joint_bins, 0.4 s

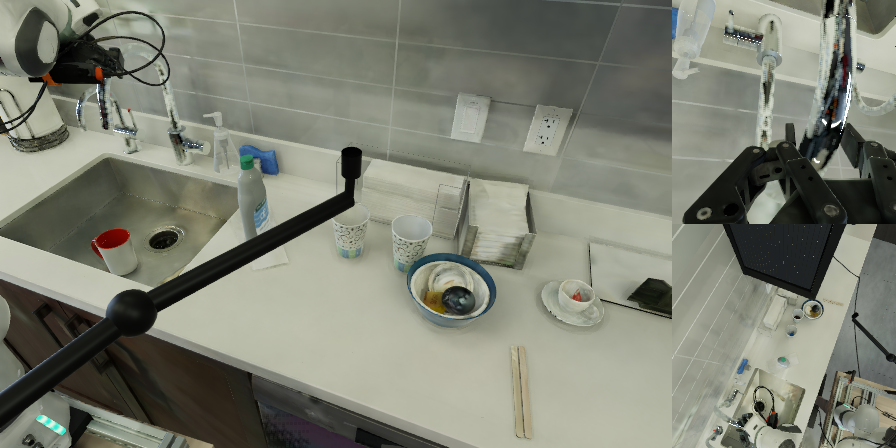R joints 6 -9 10 -129 5 163 -2, 630 176 337, 65 18 -74, -26 96 1, 41. Camera -161 -637 722, 72 23 -65, 30 -95 -1

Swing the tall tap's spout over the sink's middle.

128 128 128 128 128 128 128 127
